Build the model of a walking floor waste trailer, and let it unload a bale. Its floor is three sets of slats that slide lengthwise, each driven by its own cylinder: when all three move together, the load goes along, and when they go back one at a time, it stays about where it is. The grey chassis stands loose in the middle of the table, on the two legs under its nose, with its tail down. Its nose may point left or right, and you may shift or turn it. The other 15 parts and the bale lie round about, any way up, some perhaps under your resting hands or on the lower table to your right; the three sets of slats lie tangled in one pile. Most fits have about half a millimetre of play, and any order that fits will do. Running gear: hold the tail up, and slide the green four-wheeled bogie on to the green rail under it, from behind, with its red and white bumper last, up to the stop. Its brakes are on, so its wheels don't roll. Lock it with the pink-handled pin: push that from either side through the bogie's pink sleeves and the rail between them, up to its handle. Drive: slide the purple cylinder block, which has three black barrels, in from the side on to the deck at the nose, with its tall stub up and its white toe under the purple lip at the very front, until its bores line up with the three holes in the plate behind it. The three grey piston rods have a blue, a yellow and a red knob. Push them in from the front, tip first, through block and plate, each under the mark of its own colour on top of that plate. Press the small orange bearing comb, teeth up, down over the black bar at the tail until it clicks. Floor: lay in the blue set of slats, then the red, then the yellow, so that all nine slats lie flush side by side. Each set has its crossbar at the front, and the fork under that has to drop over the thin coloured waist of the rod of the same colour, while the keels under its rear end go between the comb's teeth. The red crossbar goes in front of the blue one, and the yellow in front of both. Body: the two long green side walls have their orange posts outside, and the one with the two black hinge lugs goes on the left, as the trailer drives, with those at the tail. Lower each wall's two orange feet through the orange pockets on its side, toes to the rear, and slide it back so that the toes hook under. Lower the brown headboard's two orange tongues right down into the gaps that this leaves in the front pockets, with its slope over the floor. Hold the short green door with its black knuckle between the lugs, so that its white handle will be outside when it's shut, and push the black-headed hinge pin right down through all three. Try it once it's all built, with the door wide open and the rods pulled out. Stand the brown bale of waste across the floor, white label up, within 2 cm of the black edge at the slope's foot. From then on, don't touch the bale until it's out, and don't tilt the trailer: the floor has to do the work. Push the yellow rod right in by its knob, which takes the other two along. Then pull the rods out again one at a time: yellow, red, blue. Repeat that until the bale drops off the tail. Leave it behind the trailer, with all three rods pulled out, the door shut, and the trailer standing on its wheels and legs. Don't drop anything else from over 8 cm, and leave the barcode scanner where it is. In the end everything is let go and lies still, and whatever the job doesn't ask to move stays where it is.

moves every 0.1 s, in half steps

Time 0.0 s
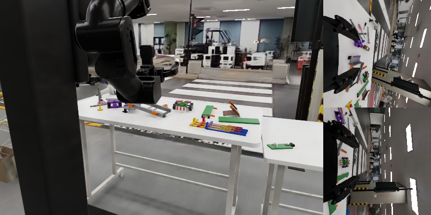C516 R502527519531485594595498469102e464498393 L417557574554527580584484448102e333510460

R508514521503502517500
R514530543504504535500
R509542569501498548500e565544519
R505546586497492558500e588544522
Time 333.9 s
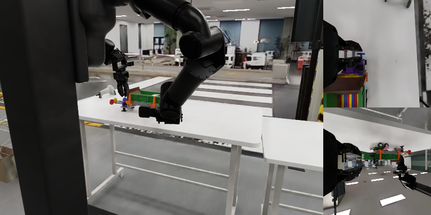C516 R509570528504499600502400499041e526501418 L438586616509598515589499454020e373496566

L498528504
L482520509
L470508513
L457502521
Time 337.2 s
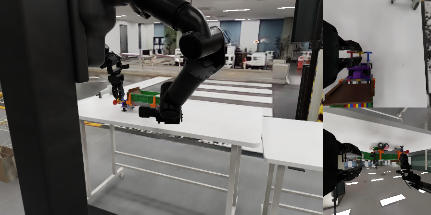C516 R509570528504499600502400499041e526501418 L432589609507598516589501454020e363500563

L537500480
L527500484
L519500489
L512502493
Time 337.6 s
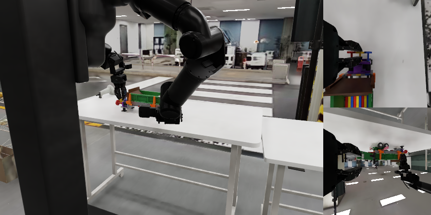C516 R509570528504499600502400499041e526501418 L435589607508598516589501454020e365501563

L492502502
L475500513
L455500522
L447500529e477496500
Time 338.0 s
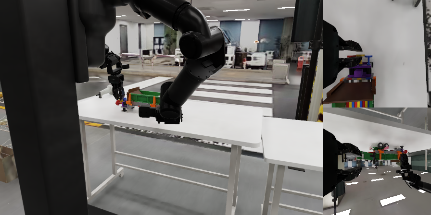C516 R509570528504499600502400499041e526501418 L430589610509598515589499453020e362500563

L450500530e480496498
L458500523
L473500514
L478500513
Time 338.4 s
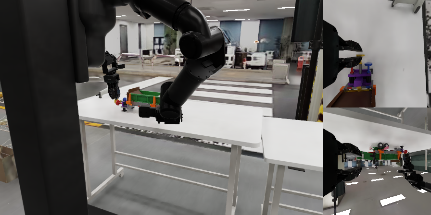C516 R509570528504499600502400499041e526501418 L424589613509598515589499454020e359499563

L479500512
L483486510
L495474503
L507470500
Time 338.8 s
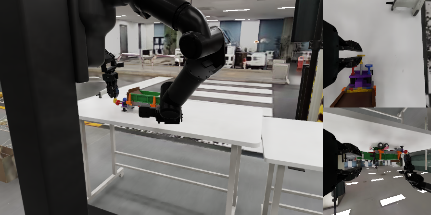C516 R509570528504499600502400499041e526501418 L422586614508599515589500454020e358498563

L514476496
L511486498
L507494500
hold
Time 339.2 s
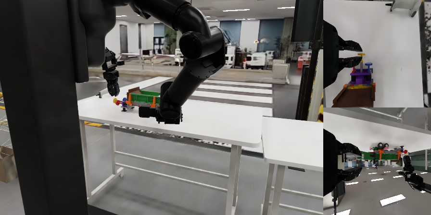C516 R509570528504499600502400499041e526501418 L423584613508598515589500454020e358498563

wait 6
L509500483
L514502466
L521506453
L520506451
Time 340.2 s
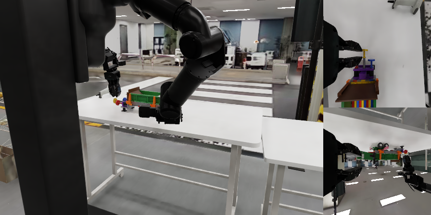C516 R509570528504499600502400499041e526501418 L426584607508598516589500454020e357501561

L520504455
L518504459
L510508473
L506514483
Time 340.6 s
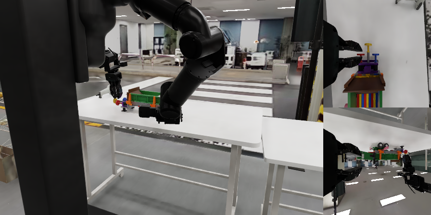C516 R509570528504499600502400499041e526501418 L429585601508598516589500454020e356503559

L501522495
L501530497
L483522506
L468510512
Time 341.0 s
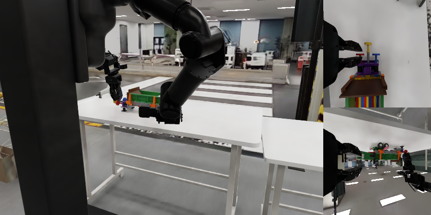C516 R509570528504499600502400499041e526501418 L429589601509598515588499453020e355504559

L457504521
L453502523
L454502525
L460500522
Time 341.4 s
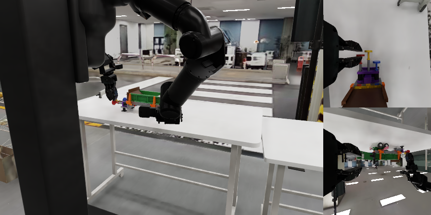C516 R509570528504499600502400499041e526501418 L421589604509598515589499453020e351502559

L468500517
L474500515
L493484511
L505466509
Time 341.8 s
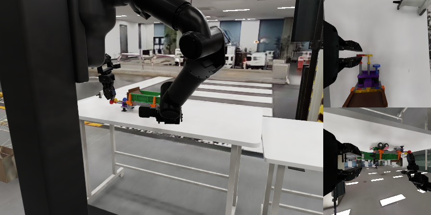C516 R509570528504499600502400499041e526501418 L418587606508599515589500454020e351501560

L535472519
L560488530
L545500520
L535502523
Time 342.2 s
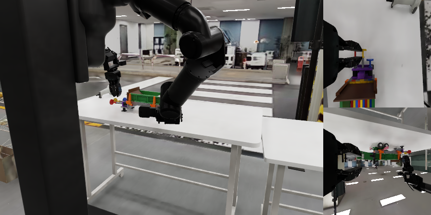C516 R509570528504499600502400499041e526501418 L427584610509598515589499454020e359500563

L543504528
L557500524
L542500524
L523508519
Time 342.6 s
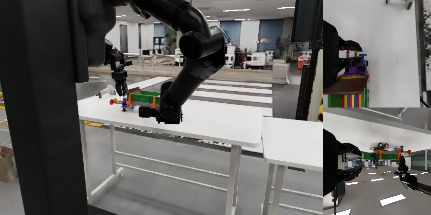C516 R509570528504499600502400499041e526501418 L437585615509598515589499454020e370498565

L514512512
L501524506
L497530502
L481520507
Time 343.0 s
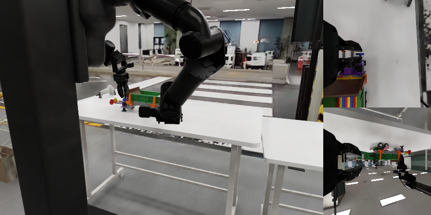C516 R509570528504499600502400499041e526501418 L438588616509598515589499454020e374497565

L470510513
L457504521e484500500
L452502524
L455502522
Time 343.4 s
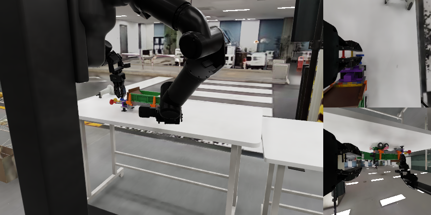C516 R509570528504499600502400499041e526501418 L431589620509598515588499453020e371497566

L458504520
L468502517
L470502513
L485488507
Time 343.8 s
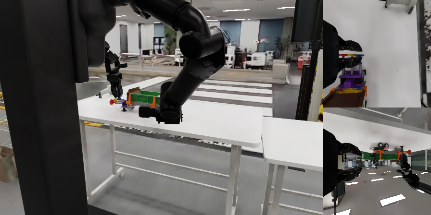C516 R509570528504499600502400499041e526501418 L426589622509598515589499454020e369496566

L492476502
L504472500
L512476497
L511488496
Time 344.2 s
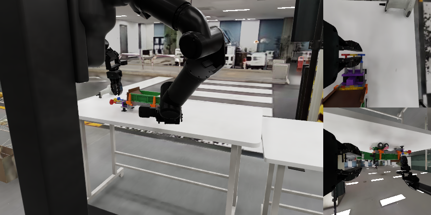C516 R509570528504499600502400499041e526501418 L426585622508598515589500454020e368495566

L506496499
hold
hold
L492502484
L485504467
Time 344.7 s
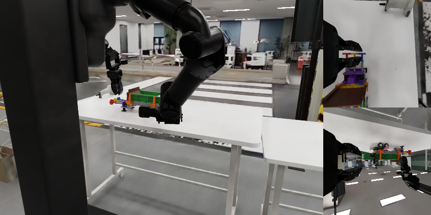C516 R509570528504499600502400499041e526501418 L427584620508598516589500454020e366496566

L480508463
L484506465
L490508476
L493514485
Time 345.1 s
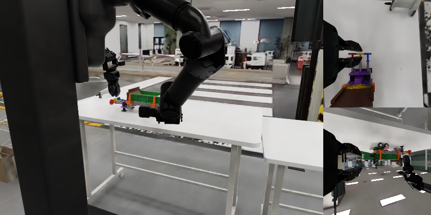C516 R509570528504499600502400499041e526501418 L424585614508598515589500454020e360499563

L499522494
L499530498
L513522490
L525510483
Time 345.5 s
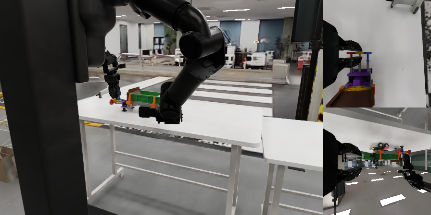C516 R509570528504499600502400499041e526501418 L425589613508598516589500454020e361501562

L538502477
L548502471
L551502469
L547502470
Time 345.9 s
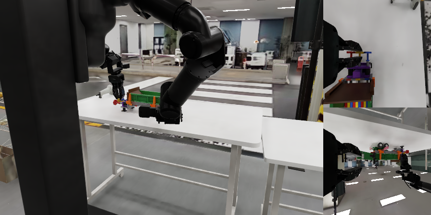C516 R509570528504499600502400499041e526501418 L432589610508598516589501454020e365503562

L533502478
L526504482
L518504487
L508504490
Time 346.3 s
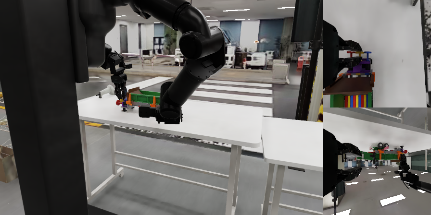C516 R509570528504499600502400499041e526501418 L436589608508598516589500454020e366503561

L488502503
L471502510
L452502522
L447500529
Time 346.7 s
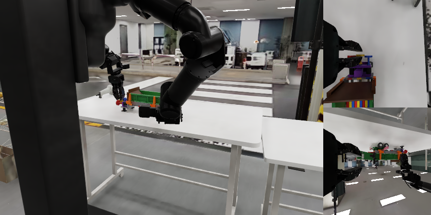C516 R509570528504499600502400499041e526501418 L431589609509598515589499453020e363502561

L449500528e479496501
L454500525e483498499
L472502512
L477502512
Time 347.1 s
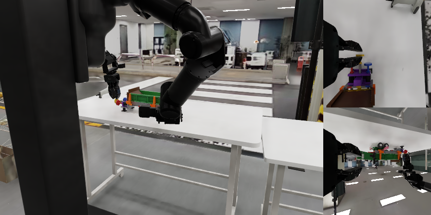C516 R509570528504499600502400499041e526501418 L424589613509598515589499454020e360501562

L477504509
L482490509
L491476505
L506472499
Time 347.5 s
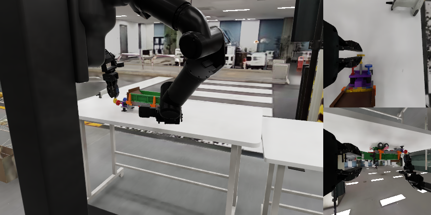C516 R509570528504499600502400499041e526501418 L422586614508598515589500454020e359501562

L511476496
L509488495
L504496500
hold
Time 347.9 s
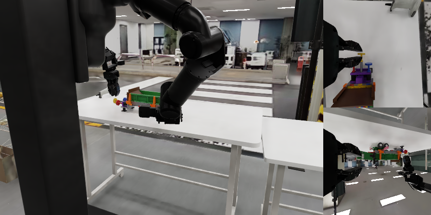C516 R509570528504499600502400499041e526501418 L424584613508598515589500454020e359501562

hold
hold
hold
L506502483
L514502466
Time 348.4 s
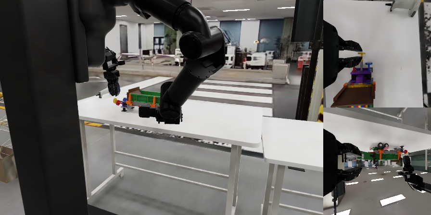C516 R509570528504499600502400499041e526501418 L424584612508598516589500454020e359501561

L524504451
L524504451
L523504456
L520504460
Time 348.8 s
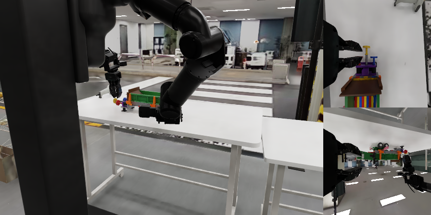C516 R509570528504499600502400499041e526501418 L428584603508598516589500454020e357505558

L516508472
L512512481
L503522493
L500528496
